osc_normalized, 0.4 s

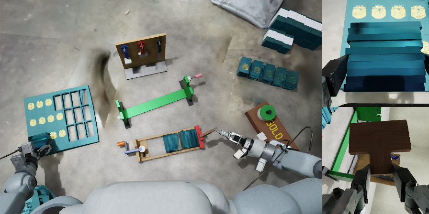R 276 -266 207, 46 87 -17, -8 23 97, 30. L 254 567 100, 62 15 -77, 24 -97 0, 88. Camera 126 -12 1329, 23 -1 -97, -3 -100 0

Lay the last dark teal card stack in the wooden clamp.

[-0.008, 0.071, 0.058, -0.165, -0.327, 0.283, 1.00, -0.018, -0.344, 0.111, 0.000, -0.010, -0.269, 0.06]
